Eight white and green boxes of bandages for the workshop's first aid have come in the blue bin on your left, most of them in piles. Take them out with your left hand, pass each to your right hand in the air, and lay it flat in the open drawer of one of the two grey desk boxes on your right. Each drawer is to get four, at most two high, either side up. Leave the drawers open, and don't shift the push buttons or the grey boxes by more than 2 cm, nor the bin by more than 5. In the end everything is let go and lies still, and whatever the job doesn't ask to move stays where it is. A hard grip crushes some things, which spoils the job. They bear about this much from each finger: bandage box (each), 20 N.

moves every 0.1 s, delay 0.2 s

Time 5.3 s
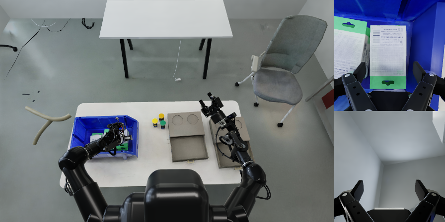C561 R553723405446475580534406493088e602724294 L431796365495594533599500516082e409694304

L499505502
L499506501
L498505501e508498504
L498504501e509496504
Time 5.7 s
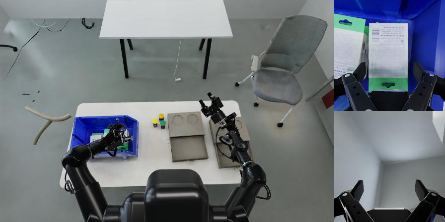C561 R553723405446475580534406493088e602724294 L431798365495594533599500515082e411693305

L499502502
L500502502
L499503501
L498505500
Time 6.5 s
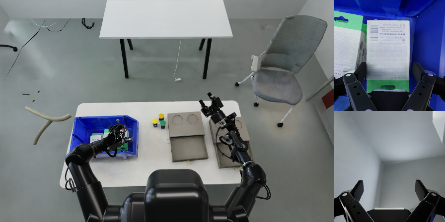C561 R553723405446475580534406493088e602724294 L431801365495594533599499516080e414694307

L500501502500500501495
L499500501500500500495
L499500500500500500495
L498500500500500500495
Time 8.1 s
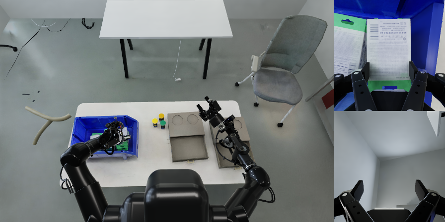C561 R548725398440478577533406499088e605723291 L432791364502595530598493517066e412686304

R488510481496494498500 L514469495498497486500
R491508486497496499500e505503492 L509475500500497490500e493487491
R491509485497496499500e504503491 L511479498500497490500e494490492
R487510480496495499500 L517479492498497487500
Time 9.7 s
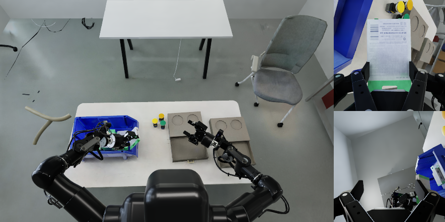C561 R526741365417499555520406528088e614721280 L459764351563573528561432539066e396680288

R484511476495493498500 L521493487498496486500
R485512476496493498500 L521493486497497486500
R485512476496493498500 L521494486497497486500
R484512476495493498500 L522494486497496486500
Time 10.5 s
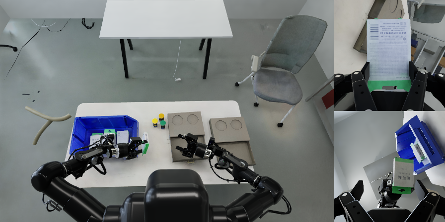C561 R514751346408510538508410543088e614721280 L476758341583545533526417549066e393686286

R485504489498495499500 L514497490498498492500
R485503493498495500500 L513497491498499493500
R483505494497494499500 L514495492499498491500
R482505495496494499500 L515496490498499491500
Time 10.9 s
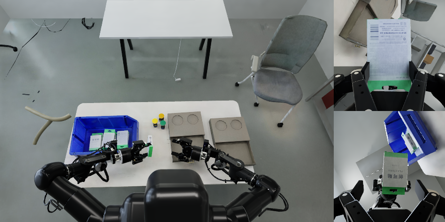C561 R507754340405514529502412548088e612722282 L483757337588533535511415552066e393691288

R490502497498497499500 L510498493499499495500
R492502500499498499500 L508497495499499496500e498510498
R491502500499497499500 L508497495499499496500e498511498
R490502501498497500500 L507498495499499496500
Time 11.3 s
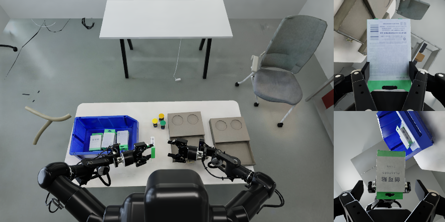C561 R502756339404516523498414551088e609724285 L487755334589525537502415553066e393694289

R491501501 L507497496500500496500
R492502501499498500500 L508497496500500496500
R492502501499497499500 L507497496499499496500
R492502501499498499500 L507497496499499496500e498512497
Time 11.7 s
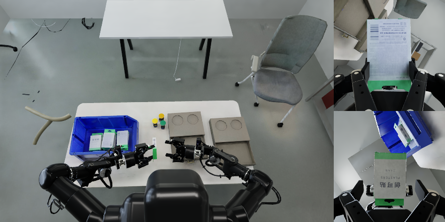C561 R498756339403517519496415553088e607724288 L489755333590521538497416554066e392698288

R495500501 L506498497500500497500e497511495
R498500500 L502500498
hold
hold
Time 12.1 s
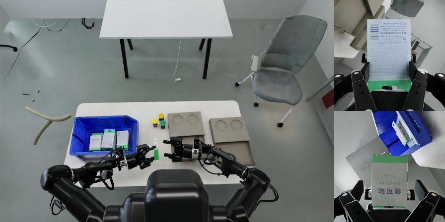C561 R496757339403518517494416554088e605725290 L491754332591517539492416554066e392701288

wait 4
R492502501499499500500
R486504502
R488503502
R490503501
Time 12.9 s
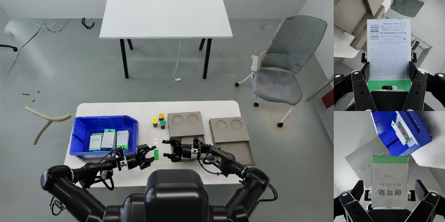C561 R494757339403518516494416554088e604725291 L491754332591517539492416554066e392701287

R491503502
R491502502
R493502503
R494502502
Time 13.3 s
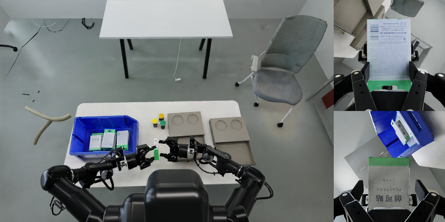C561 R490758339403518516493416555088e601727293 L491754332591517539492416554066e392701287

R494502502500500500495
R494502502500500500495
R495501502500500500495
R498501501500500500495
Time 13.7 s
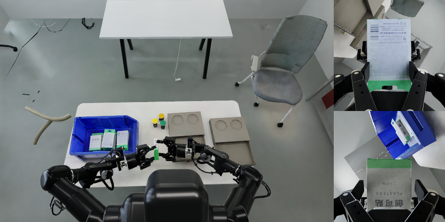C561 R487759340403518516494416555085e599728294 L491754332591517539492416554066e392701287

R500501501500500499495
R501501501500500499495
R501500501500500500495
R501500501500500500495
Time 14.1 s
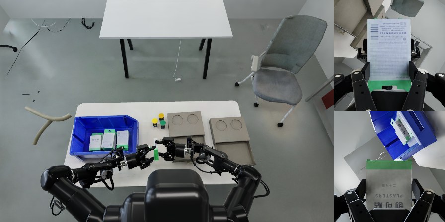C561 R486759340403518516493417555079e598728294 L491754332591517539492416554066e392701287

R501501501500501500495
R501501501500500500495
R500500499500500500495
R500500500500500500495
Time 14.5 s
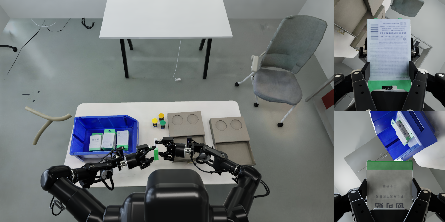C561 R486759340403518516493416555073e598728294 L491754332591517539492416554066e392701287

R500500500500500500495
R500500500500500500507
hold
L500499500499500500522
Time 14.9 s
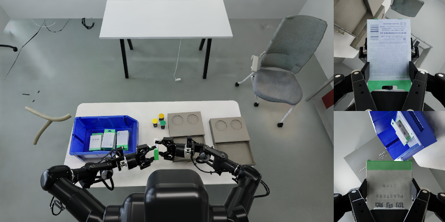C561 R486759340403518516493416555072e598728294 L491754332591517539493416554066e392701287

L500499500499500500522
R508499499 L489498495500501500516
R516498497 L479497491500501501500
R520500499501499497500 L471501499501501506500
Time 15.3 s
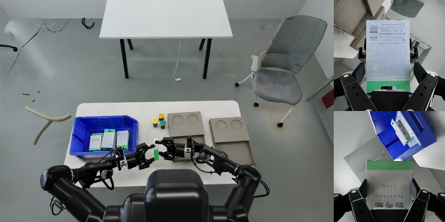C561 R487759340403518516493416555072e599728294 L491753332591517538493416554086e391700287

R520503502502499495500 L471503504502502509500e489486481
R517507506504498492500 L471504513504503512500e492487484
R515511507505496489500 L472505515504503513500
R513513509505496488500 L473504517505504514500
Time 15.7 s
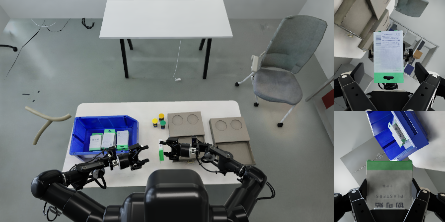C561 R494760340404523515488416553072e602725293 L481754331590524535502415553088e388696281

R512514511505497488500 L473504517505504514500
R512515510505497488500 L473504518505504514500
R512514510505496487500 L474505516504504513500
R511514510505496487500 L474505516504504513500
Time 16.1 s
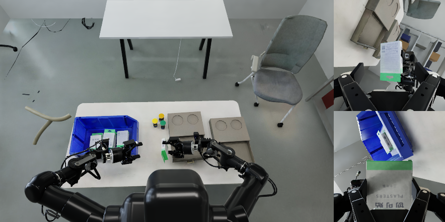C561 R499766343408538511471416546072e603721295 L470757336586540532522415548088e387691278

R510513511506496488500 L473506516504504514500
R510514509505496488500 L473505516504504514500
R510514509505496488500 L474505516504504514500
R510514510505496488500 L475505516504505514500
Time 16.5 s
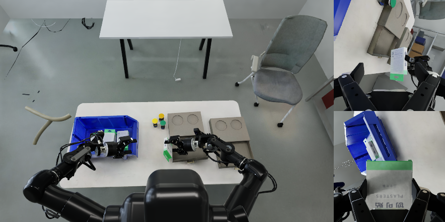C561 R504773347416553510454420538072e601717298 L459759342579554529541419542088e387688278

R510514510505496488500 L475505515504505513500
R510513509505496488500 L475505515504504513500
R509513509505496488500 L475506515504504514500
R509513509505496488500 L476505515504505514500
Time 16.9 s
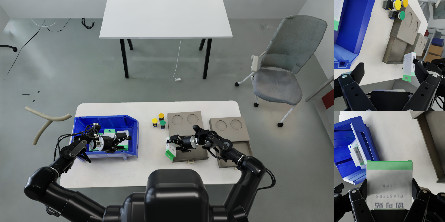C561 R509779350426567510438427529072e598715301 L448761348569567527559426534088e389686280

R509514509505496488500e489486511 L476505515504505513500
R509513509505496488500e489484512 L475506516504505513500
R510512510505496488500 L475506515504505514500
R510512509505496488500 L476505515504504514500
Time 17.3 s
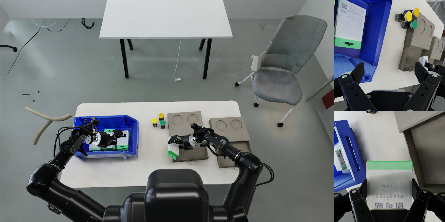C561 R513785353438578511425437521072e595712305 L437764353556578527574438526088e390685282

R509513508505496488500 L477505515504504513500
R508512508505496488500e485488510 L477507515504505513500
R508512508505496488500e484486511 L477508515504505514500
R509510509505495487500 L478510515503505514500
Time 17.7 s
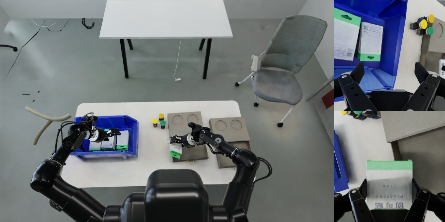C561 R517791357451586513414450513072e590709308 L427767359541587528586453518088e392685286

R508510508505495487500 L478511514504505514500
R507510507505496488500 L479514513504505513500
R507510506505496488500e482489508 L479516512503504513500
R507509506505496488500e479486509 L481520510503504513500e510501512
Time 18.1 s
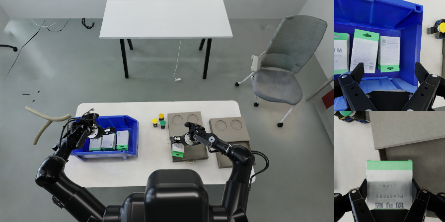C561 R522796360467593517406466504072e584705311 L417770365525592531595471509088e395686289

R507507507506495487500 L484523509503505513500e510502512
R506506505505496489500 L489523506502504511500
R503505503504496491500 L496521504502503508500
R503504503503497492500e480488505 L496519500501502506500
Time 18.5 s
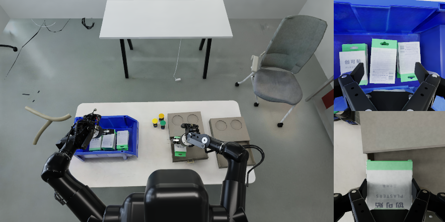C561 R525799362482596523402482497072e577702314 L409778369510594534599488502088e398688293

R501502502502498496500e482485504 L499512499500501503500
R501499504502498496500 L500510499500501502500
R501500502502499496500 L500510499500501503500
R500501501502499496500 L500510498
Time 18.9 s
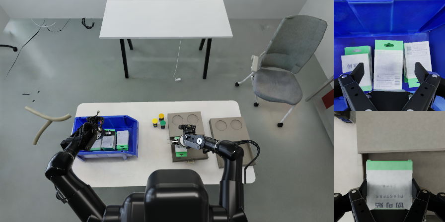C561 R526801362490596526401491493072e571699315 L408784370505593535600495500088e399690295

R501501501502498496500e486492502 L501509499500501502500
R500501501501498497500e484490502 L500509499
R500500502502498497500 L500509498500500502500
R501500503502499497500 L500509499
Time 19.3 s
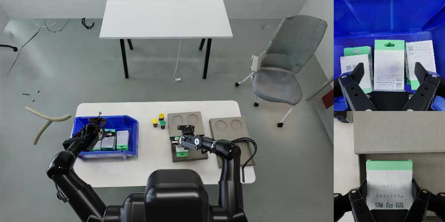C561 R527802363494596527400496492072e568697316 L408787370502593536600498499088e400691296

L501506499
L500503499
Re494495500
Re494496500
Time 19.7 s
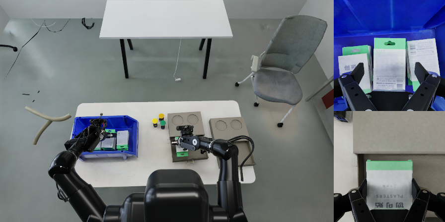C561 R528802363497596529400499491072e565696316 L408789370501593536600499499088e400693297

hold
hold
hold
hold
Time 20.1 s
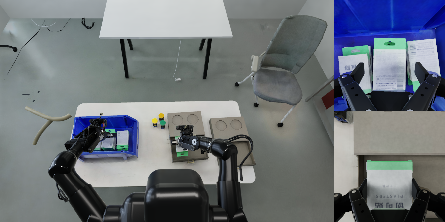C561 R527802364497596529400500490072e564695316 L408789370501593536600499499088e400693297

R500509499 L500508501500501501500
R499518499 L500515502
R500523497 L501519502
R500521497 L500517502
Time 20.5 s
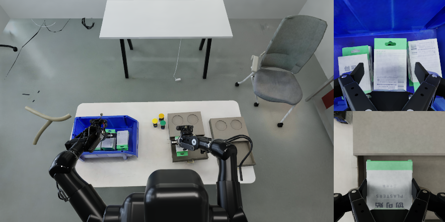C561 R527804364497595530400499491072e563696316 L408791370501593536600500498088e401694297

R501514498 L500512501
R500512498 L500509500
R500511499 L500509500
R500511498 L500509500
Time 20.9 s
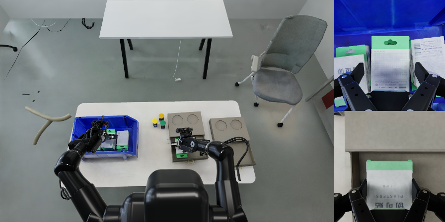C561 R527811363497596529400500491072e562702316 L408797371501593536600500498088e403698299

R500510499 L500507500
R500508499 L500505500
R500508499 L500506500500500500495
R500508499 L500507500500500500495
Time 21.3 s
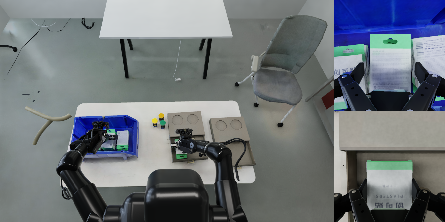C561 R527814363497596529400500491072e561705316 L408800371501593536600500498088e404700300

R500507499 L501506500500500500495
R500504498499499500514 L500503500500500500495
R500502498499499500509 L500501501500500500495
R500501499500500499505 L500500501500500500495
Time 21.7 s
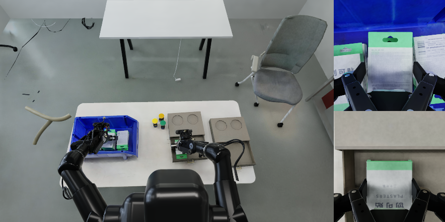C561 R527816363497596529400499491073e560707315 L408802370500593536600500498082e404702300

L501500500500500500495
L500500500500500500495
L500500500500500500495
L500499500500500500495
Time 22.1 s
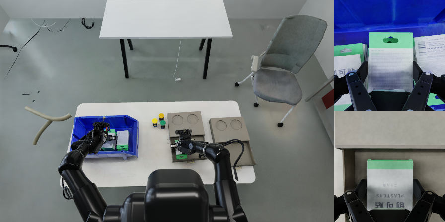C561 R527817363497596529400500490081e560707315 L408803371500593536600500498075e404702301

L500499500500500500495
L500500500500500500495
L500500500500500500495
L500500500500500500495
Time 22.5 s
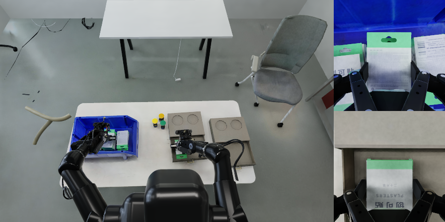C561 R527817363497596529400500490081e560707315 L408803371500593536600500498070e404702301

L500500500500500500495
R500485500500500501500 L503480499499499497506
R500469500 L506461499499498494500
R498469502499502505500 L510454502499496490500
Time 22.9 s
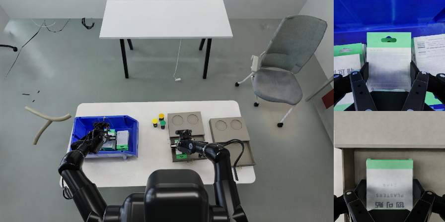C561 R527816362497596529400500490081e560706315 L408802370501594535600500498069e404701300

R495479501497503509500 L513460500498495488500
R496487499496502509500 L512468500498496489500
R496489499496503510500 L515470498498496488500
R495491498496503512500 L518469497497495486500
